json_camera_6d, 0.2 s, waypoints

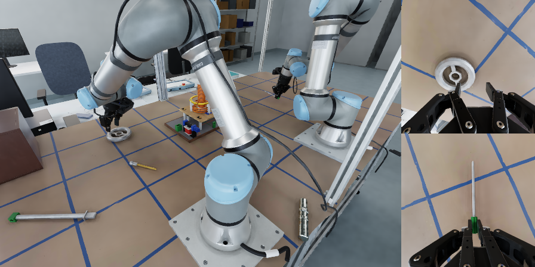R 536 -258 1372, -6 71 70, 95 -18 26, 14. L -434 -32 970, -24 77 59, -30 51 -80, 58. Camera 579, -1 -84 -54
{"right": {"position": [0.536, -0.258, 1.372], "rotation": [-0.314, -0.681, 0.661, 0.948, -0.183, 0.262], "gripper": 0.014}, "left": {"position": [-0.434, -0.032, 0.970], "rotation": [0.923, 0.369, -0.113, -0.304, 0.515, -0.801], "gripper": 0.058}}

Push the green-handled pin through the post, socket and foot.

{"right": {"position": [0.530, -0.257, 1.369], "rotation": [-0.314, -0.682, 0.661, 0.948, -0.183, 0.261], "gripper": 0.000}, "left": {"position": [-0.434, -0.032, 0.970], "rotation": [0.924, 0.366, -0.113, -0.303, 0.516, -0.801], "gripper": 0.059}}
